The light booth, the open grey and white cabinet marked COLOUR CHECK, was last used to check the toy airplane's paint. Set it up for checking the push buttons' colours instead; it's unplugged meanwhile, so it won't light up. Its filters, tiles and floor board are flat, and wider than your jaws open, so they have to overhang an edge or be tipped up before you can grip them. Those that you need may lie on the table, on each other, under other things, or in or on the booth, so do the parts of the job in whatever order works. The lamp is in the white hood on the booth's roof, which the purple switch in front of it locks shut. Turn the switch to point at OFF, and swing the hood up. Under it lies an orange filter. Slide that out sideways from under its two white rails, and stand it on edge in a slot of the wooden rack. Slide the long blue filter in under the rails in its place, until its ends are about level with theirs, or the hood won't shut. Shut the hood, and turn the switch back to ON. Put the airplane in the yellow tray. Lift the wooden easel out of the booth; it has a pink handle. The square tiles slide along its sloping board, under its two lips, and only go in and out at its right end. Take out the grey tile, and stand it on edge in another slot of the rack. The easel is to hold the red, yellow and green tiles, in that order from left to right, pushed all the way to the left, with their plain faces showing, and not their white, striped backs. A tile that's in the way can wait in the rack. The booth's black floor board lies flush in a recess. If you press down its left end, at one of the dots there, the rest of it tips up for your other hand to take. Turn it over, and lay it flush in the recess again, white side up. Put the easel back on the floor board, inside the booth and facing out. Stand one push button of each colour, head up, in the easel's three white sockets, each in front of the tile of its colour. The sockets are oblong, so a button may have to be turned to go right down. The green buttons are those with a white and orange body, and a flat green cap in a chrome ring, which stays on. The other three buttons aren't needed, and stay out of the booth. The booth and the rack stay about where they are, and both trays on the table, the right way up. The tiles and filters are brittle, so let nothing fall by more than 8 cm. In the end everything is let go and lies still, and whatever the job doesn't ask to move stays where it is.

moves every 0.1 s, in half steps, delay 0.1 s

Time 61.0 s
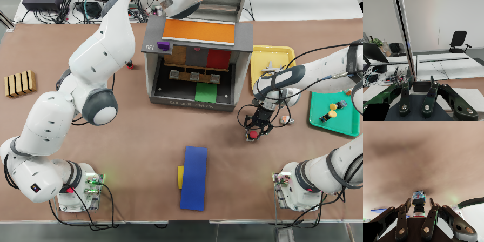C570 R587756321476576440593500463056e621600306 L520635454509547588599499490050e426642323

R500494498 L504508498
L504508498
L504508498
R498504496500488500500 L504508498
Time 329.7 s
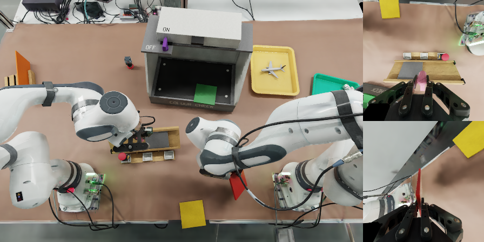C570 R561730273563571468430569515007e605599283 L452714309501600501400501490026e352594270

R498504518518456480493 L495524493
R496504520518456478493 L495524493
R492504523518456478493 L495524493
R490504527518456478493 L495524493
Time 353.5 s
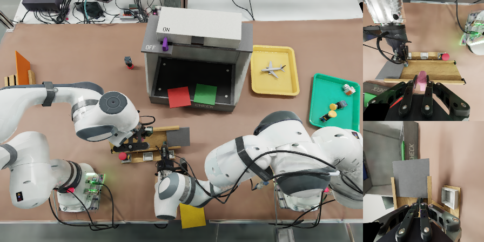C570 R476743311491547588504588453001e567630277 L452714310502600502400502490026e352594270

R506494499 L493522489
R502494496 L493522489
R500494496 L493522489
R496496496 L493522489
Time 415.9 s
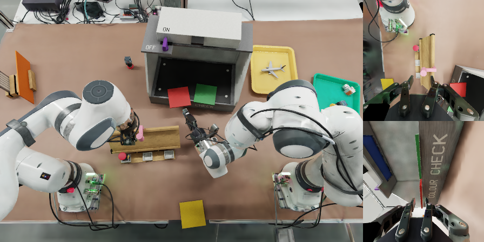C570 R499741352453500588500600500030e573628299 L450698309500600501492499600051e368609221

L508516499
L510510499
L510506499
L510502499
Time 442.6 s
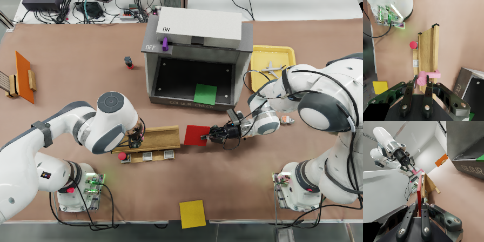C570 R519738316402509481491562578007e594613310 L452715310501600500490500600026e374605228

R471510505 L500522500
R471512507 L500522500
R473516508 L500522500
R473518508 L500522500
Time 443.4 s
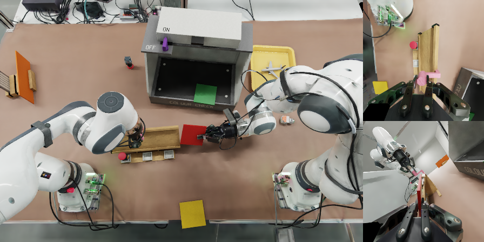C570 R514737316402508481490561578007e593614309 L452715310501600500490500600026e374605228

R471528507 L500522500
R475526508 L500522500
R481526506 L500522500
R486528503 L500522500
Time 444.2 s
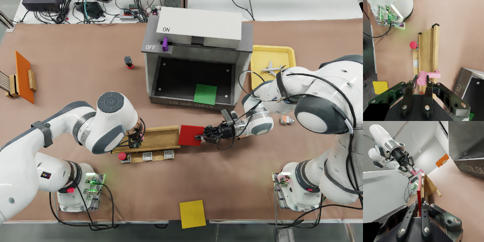C570 R513739315402509481491562578007e592615310 L452715310501600500490500600026e374605228

R491532489 L500522500
R491528493 L500522500
R490524497 L500522500
R492522499 L500522500
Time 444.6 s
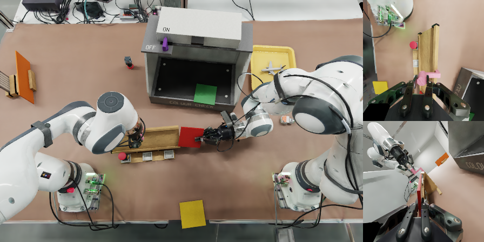C570 R513740314402509481491563577007e591616310 L452715310501600500490500600026e374605228

R492522499 L500522500
R492520497 L500522500
R494518495 L500522500
R496516496 L500522500
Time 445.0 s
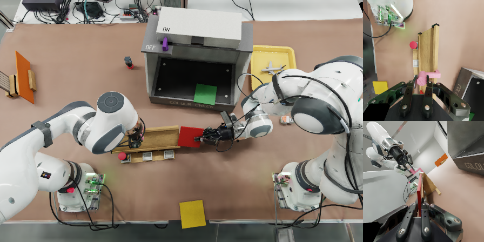C570 R512742314402510483492562578007e590617310 L452715310501600500490500600026e374605228

R496508496 L500522500
L500522500
L500522500
L500522500
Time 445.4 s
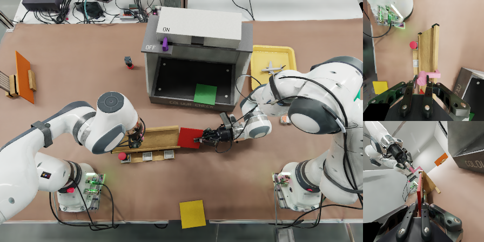C570 R511743314402510482492561579007e589617310 L452715310501600500490500600026e374605228

L500522500
L500522500
R502500500 L500522500
R500500496501498494493 L500522500
R498496498501496490493 L500522500
R496494502501492486493 L500522500
R494492503500488482493 L500522500
R494490503500486482493 L500522500
R495490506500486480493 L500522500
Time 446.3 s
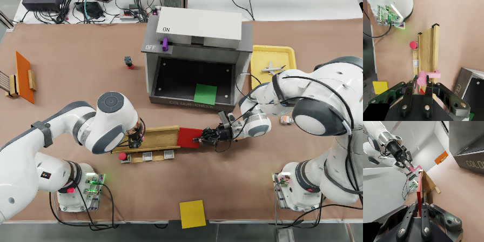C570 R510742314403515480493561579007e591615308 L452715310501600500490500600026e374605228

R497490506500486480493 L500522500
R499490506500486480493 L500522500
R501490506500486482493 L500522500
R497490506498486482493 L500522500
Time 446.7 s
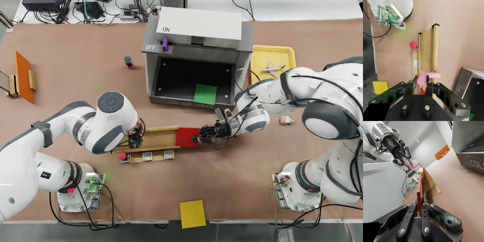C570 R508741315406523474493561579007e594611305 L452715310501600500490500600026e374605228

R495492506498486482493 L500522500
R493492505497488484493 L500522500
R491492505499488486493 L500522500
R498494504499490488493 L500522500
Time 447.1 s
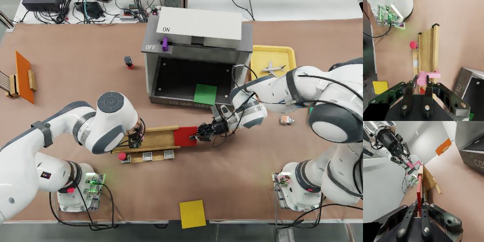C570 R506740316409529470493561579007e595609303 L452715310501600500490500600026e374605228

R498494504499492488493 L500522500
R498494504497492488493 L500522500
R500496504497492490493 L500522500
R504496504499494492493 L500522500
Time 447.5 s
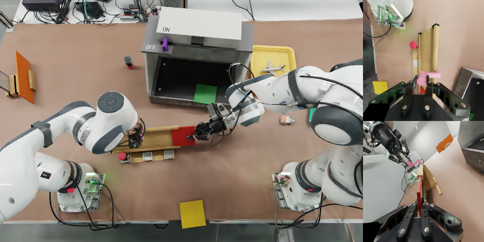C570 R504739316411532467493561579007e595608301 L452715310501600500490500600026e374605228

R508498503499496494493 L500522500
R512498503499496494493 L500522500
R514498503497496494493 L500522500
R514498503497496494493 L500522500
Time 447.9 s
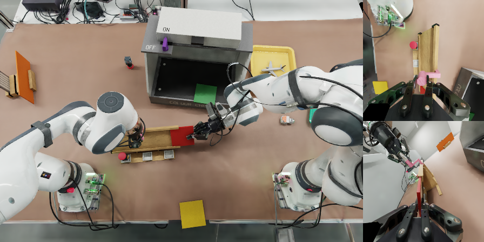C570 R503739316412533466492561579007e595608301 L452715310501600500490500600026e374605228

R514498501 L500522500
R514498501 L500522500
R512500501 L500522500
R510500501 L500522500
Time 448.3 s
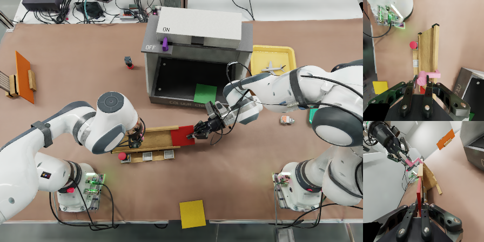C570 R504739316413535464492561578007e596608301 L452715310501600500490500600026e374605228

R508500499 L500522500
R506500499 L500522500
R506500499 L500522500
R506500499 L500522500
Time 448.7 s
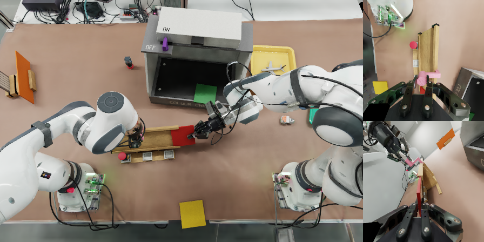C570 R504739316413535464493562578007e596608301 L452715310501600500490500600026e374605228

R504500498 L500522500
L500522500
L500522500
L500522500
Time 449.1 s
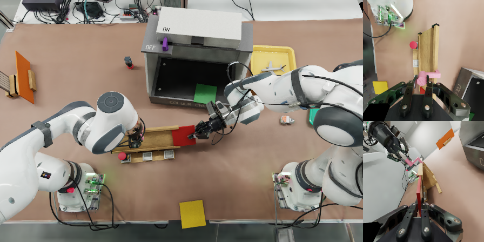C570 R505739316413535465493562578007e596607301 L452715310501600500490500600026e374605228

L500522500
R492500499500502504493 L500522500
R488502499499504506493 L500522500
R480502498499504506493 L500522500
R472504498499506506493 L500522500
R466504497501504506493 L500522500
R460504496501504506493 L500522500
R458504498501502506493 L500522500
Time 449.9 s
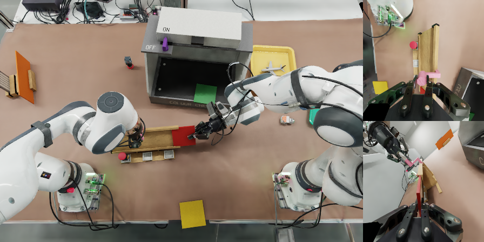C570 R505739316413534466494563578007e596607300 L452715310501600500490500600026e374605228

R454504498503502506493 L500522500
R450504498503502506493 L500522500
R448504497503502506493 L500522500
R450504500503500506493 L500522500
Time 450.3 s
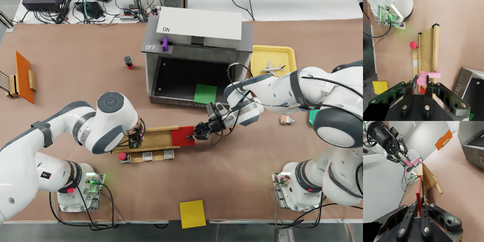C570 R503739315412534467495563578007e596608300 L452715310501600500490500600026e374605228

R454504500503500506493 L500522500
R458504500503498506493 L500522500
R460504500503500506493 L500522500
R462504501503500506493 L500522500
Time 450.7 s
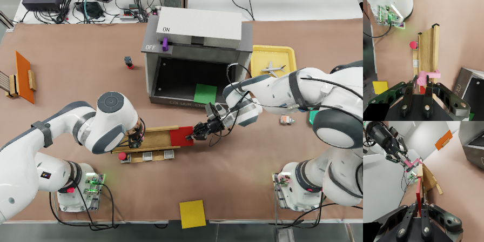C570 R502739315412534467495563578007e595608300 L452715310501600500490500600026e374605228

R462504501503500506493 L500522500
R468504501503498506493 L500522500
R478504502 L500522500
R488502505 L500522500
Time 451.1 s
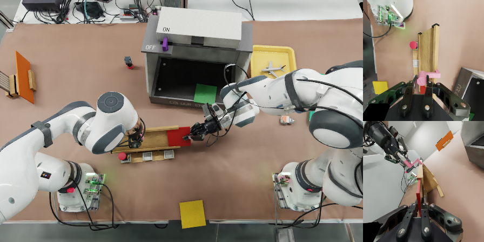C570 R498739315412533467494562578007e593609300 L452715310501600500490500600026e374605228

R498500504 L500522500
R504498502 L500522500
R506498503 L500522500
R506498503 L500522500
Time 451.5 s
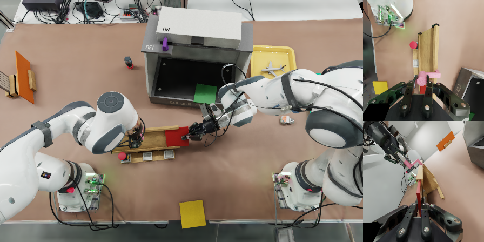C570 R497740315412532466493561579007e592610301 L452715310501600500490500600026e374605228

R506498503 L500522500
R506498503 L500522500
R506498503 L500522500
R506498503 L500522500
R506498503 L500522500
R506498503 L500522500
R506498503500502500523 L500522500
R506498503500502500523 L500522500
R504498502500502500523 L500522500
R502498500500500500511 L500522500
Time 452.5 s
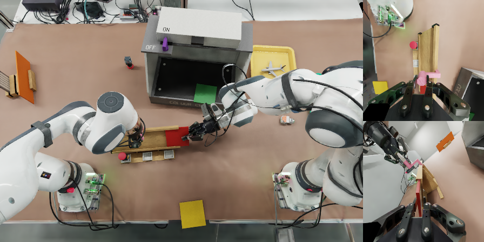C570 R498740316411532467494562579030e592610301 L452715310501600500490500600026e374605228

R498496496 L500522500
R499496494 L500522500
R499496494 L500522500
R499496494 L500522500
R499496494 L500522500
R499496494 L500522500
R499498494 L500522500
R520490502 L500522500
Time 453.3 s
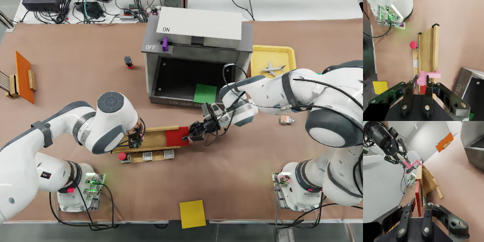C570 R498740316411532467493562578030e593610301 L452715310501600500490500600026e374605228

R541482512 L500522500
R563468516500496500500 L500522500
R579456517 L500522500
R567440494504486500500 L500522500
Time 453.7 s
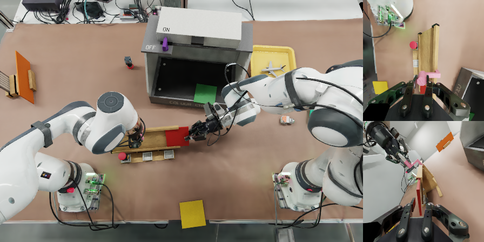C570 R504738317412532466492561579030e597607300 L452715310501600500490500600026e374605228

R551428466506476499500 L500522500
R531422441506468499500 L500522500
R521420428506464497500 L500522500
R517424425507464495500 L500522500
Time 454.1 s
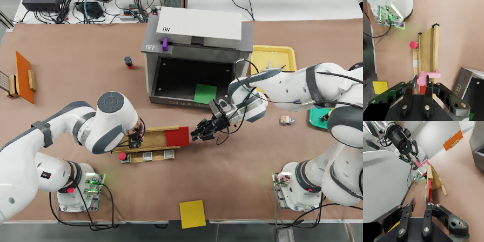C570 R509727310417533454478557579030e605602296 L452715310501600500490500600026e374605228

R515430423509462493500 L500522500
R517436421509462491500 L500522500
R517440423511462489500 L500522500
R519442425511462489500 L500522500
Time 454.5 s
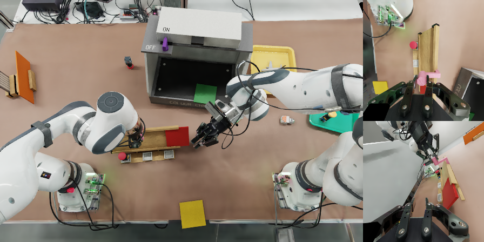C570 R510718299427535441464554576030e611598291 L452715310501600500490500600026e374605228

R519444425513462489500 L500522500
R519446427513462489500 L500522500
R519446427513462489500 L500522500
R519446427513460489500 L500522500
